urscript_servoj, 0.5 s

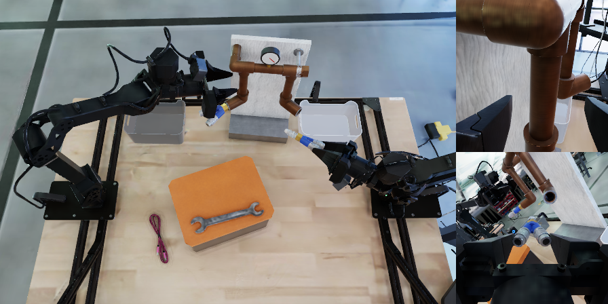R joints 10 34 8 24 42 -140, 79 -202 224, 55 84 -4, 64 -45 -62, 58. L joints 37 86 63 13 23 4, 224 34 319, 22 -96 -17, -97 -23 0, 48. Camera -316 40 1032, 43 0 -90, 0 -100 -1
servoj([0.1803, 0.5956, 0.1332, 0.4217, 0.7270, -2.4416]) # right
rq_move(69) # right
servoj([0.6453, 1.4972, 1.1025, 0.2202, 0.3961, 0.0642]) # left
rq_move(100) # left

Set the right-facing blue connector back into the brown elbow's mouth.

servoj([0.1640, 0.4281, 0.1188, 0.3164, 0.8896, -3.0851]) # right
rq_move(200) # right
rq_move(98) # left
